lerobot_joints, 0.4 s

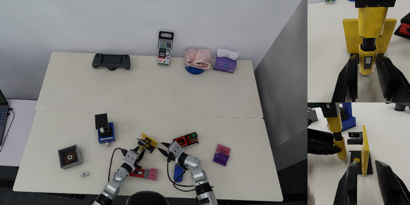R joints -31 -31 19 13 24 9 41, 348 -41 71, 50 82 -26, 85 -52 0, 22. L joints -15 24 -24 -7 -21 15 -2, 336 51 50, 83 -50 -26, -52 -86 1, 22. Camera 26 -6 1099, 47 1 -88, 4 -100 1
{"right_j1.pos": -30.9, "right_j2.pos": -30.6, "right_j3.pos": 18.6, "right_j4.pos": 12.9, "right_j5.pos": 24.1, "right_j6.pos": 9.3, "right_j7.pos": 41.1, "right_grip.pos": 27, "left_j1.pos": -15.3, "left_j2.pos": 23.9, "left_j3.pos": -23.5, "left_j4.pos": -6.9, "left_j5.pos": -20.7, "left_j6.pos": 15.5, "left_j7.pos": -1.9, "left_grip.pos": 26}

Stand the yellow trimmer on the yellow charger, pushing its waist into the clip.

{"right_j1.pos": -31.2, "right_j2.pos": -30.5, "right_j3.pos": 18.6, "right_j4.pos": 12.9, "right_j5.pos": 24.0, "right_j6.pos": 9.2, "right_j7.pos": 41.1, "right_grip.pos": 26, "left_j1.pos": -15.3, "left_j2.pos": 23.6, "left_j3.pos": -24.4, "left_j4.pos": -6.9, "left_j5.pos": -20.1, "left_j6.pos": 14.9, "left_j7.pos": -1.7, "left_grip.pos": 0}
